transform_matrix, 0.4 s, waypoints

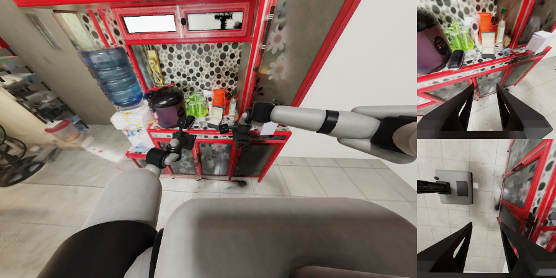R 466 -70 142, 0 17 -99, 100 4 0, 54. L 506 163 165, 85 -34 -40, -37 -93 0, 43. Base. Camera 65 57 588, 70 3 -71, 1 -100 -3
right matrix: -0.037 0.999 -0.003 0.466 0.985 0.036 0.170 -0.070 0.170 0.003 -0.985 0.142; gripper: 0.054
left matrix: 0.373 -0.373 0.850 0.506 -0.149 -0.928 -0.342 0.163 0.916 0.001 -0.401 0.165; gripper: 0.043
base: 0.000 0.000 0.000

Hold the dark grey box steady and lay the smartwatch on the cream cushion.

right matrix: -0.037 0.999 -0.002 0.466 0.985 0.036 0.171 -0.069 0.171 0.004 -0.985 0.142
left matrix: 0.371 -0.374 0.850 0.506 -0.150 -0.928 -0.342 0.163 0.916 0.000 -0.400 0.165; gripper: 0.045
base: 0.019 -0.001 0.000
